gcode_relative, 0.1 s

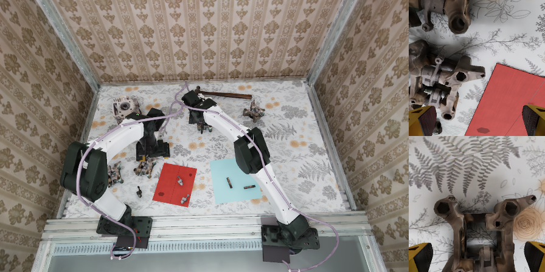R 481 34 54, 50 -4 -87, -5 -100 1, 77. L 258 223 84, -2 1 -100, 21 -98 -2, 73. Camera -152 -30 946, 52 6 -85, 7 -100 -3

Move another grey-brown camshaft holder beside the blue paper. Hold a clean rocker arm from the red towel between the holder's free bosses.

T1 G91 G1 X0.1 Y0.4 Z0.8 A0.1 B-0.2 C0.0 S77.4
T2 G91 G1 X-11.2 Y-18.9 Z-4.7 A0.1 B0.1 C4.3 S73.8
